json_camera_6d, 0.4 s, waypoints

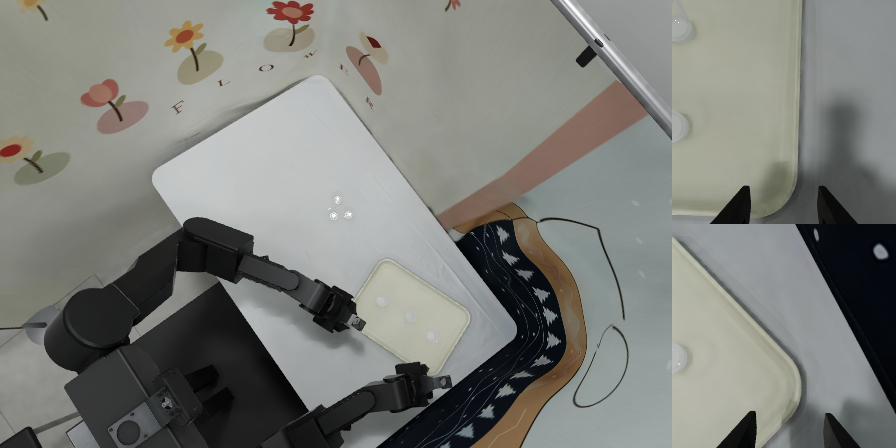R 228 384 1314, 56 2 83, 19 97 -16, 35. L 34 243 1335, 50 45 74, -52 84 -16, 34. Camera 1421, 0 -17 -99
{"right": {"position": [0.228, 0.384, 1.314], "rotation": [0.804, -0.246, -0.541, 0.191, 0.969, -0.157], "gripper": 0.035}, "left": {"position": [0.034, 0.243, 1.335], "rotation": [0.694, 0.304, -0.653, -0.518, 0.840, -0.159], "gripper": 0.034}}

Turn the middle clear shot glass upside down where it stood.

{"right": {"position": [0.187, 0.311, 1.271], "rotation": [0.870, -0.157, -0.467, 0.269, 0.945, 0.184], "gripper": 0.050}, "left": {"position": [0.003, 0.129, 1.307], "rotation": [0.801, -0.037, -0.597, -0.086, 0.981, -0.176], "gripper": 0.060}}
